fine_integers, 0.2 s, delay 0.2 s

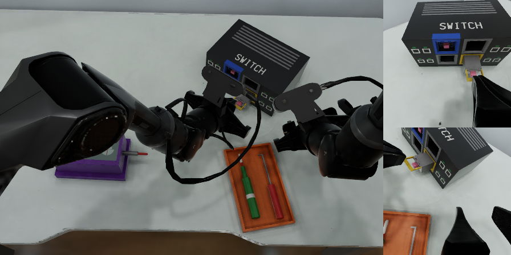R 346 -230 99, 69 -7 -72, 24 -92 31, 47. L 405 -91 67, 65 -49 -57, -60 -80 0, 0. Camera 1 0 707, 48 -1 -88, 0 -100 1
34560,-22957,9924,26878,5022,10625,4716,40549,-9131,6746,24230,-8140,12604,0

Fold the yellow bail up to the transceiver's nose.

34895,-23114,9926,26779,4972,10691,4842,40058,-9398,5962,24324,-8321,12387,0
